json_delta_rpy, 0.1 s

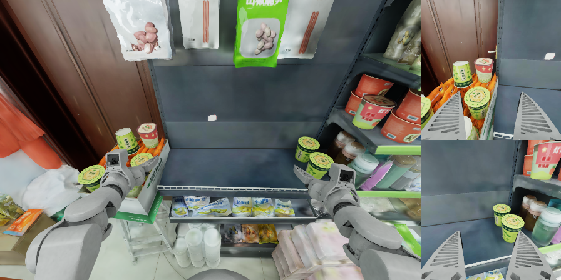R 485 -352 224, 88 -21 -42, -23 -97 0, 119. L 519 316 254, 90 11 -42, 12 -99 0, 119. Base. Camera 60 24 739, 76 2 -64, 2 -100 -2

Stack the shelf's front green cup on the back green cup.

{"base": {"forward": 4.9, "left": -0.2, "turn_left": 0.0}}
